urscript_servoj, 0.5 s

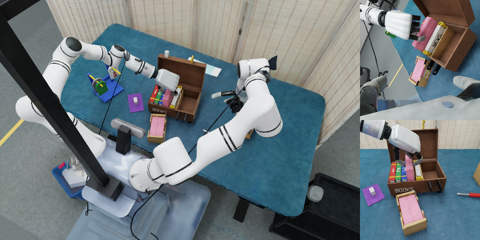R joints 61 -46 42 -77 111 63 -99, 423 -226 272, -4 85 -52, 53 -43 -73, 94, tips -5 70 143, -12 152 152, -15 87 76, -34 78 72, -51 80 66. L joints -70 -84 -18 -53 -20 -39 138, 453 36 132, -5 1 -100, 15 -99 -2, 26, tips 2 92 123, 21 119 149, 21 87 84, 37 78 73, 54 80 67. Camera -237 -341 1155, 48 22 -85, 42 -91 1
servoj([1.0619, -0.8071, 0.7414, -1.3524, 1.9423, 1.0942, -1.7341]) # right
rq_move(25) # right
set_thumb([-0.005, 0.070, 0.143]) # right
set_index([-0.012, 0.152, 0.152]) # right
set_middle([-0.015, 0.087, 0.076]) # right
set_ring([-0.034, 0.078, 0.072]) # right
set_little([-0.051, 0.080, 0.066]) # right
servoj([-1.2180, -1.4611, -0.3220, -0.9293, -0.3559, -0.6833, 2.4027]) # left
rq_move(190) # left
set_thumb([0.002, 0.092, 0.123]) # left
set_index([0.021, 0.119, 0.149]) # left
set_middle([0.021, 0.087, 0.084]) # left
set_ring([0.037, 0.078, 0.073]) # left
set_little([0.054, 0.080, 0.067]) # left

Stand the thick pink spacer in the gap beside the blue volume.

rq_move(9) # right
set_thumb([-0.005, 0.071, 0.143]) # right
set_ring([-0.034, 0.079, 0.072]) # right
servoj([-1.2042, -1.5038, -0.3222, -0.8885, -0.3513, -0.6935, 2.4227]) # left
rq_move(255) # left
